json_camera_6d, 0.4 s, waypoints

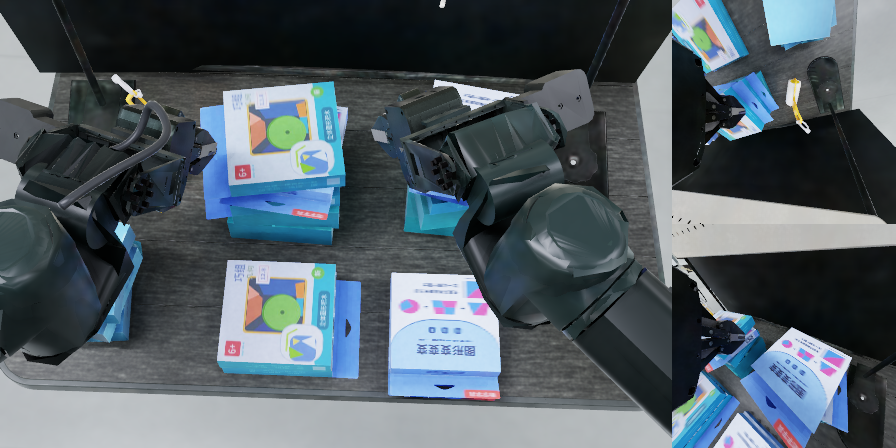R 53 -93 834, -33 -18 93, 30 91 28, 0. L -136 -77 827, 28 -19 94, 25 -93 -26, 0. Camera 907, 0 -42 -91
{"right": {"position": [0.053, -0.093, 0.834], "rotation": [0.894, -0.374, 0.246, 0.303, 0.911, 0.281], "gripper": 0.000}, "left": {"position": [-0.136, -0.077, 0.827], "rotation": [-0.929, -0.305, 0.209, 0.247, -0.932, -0.264], "gripper": 0.000}}

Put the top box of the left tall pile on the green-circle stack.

{"right": {"position": [0.042, -0.100, 0.839], "rotation": [0.887, -0.387, 0.251, 0.315, 0.906, 0.283], "gripper": 0.000}, "left": {"position": [-0.145, -0.087, 0.832], "rotation": [-0.929, -0.306, 0.211, 0.246, -0.932, -0.267], "gripper": 0.000}}
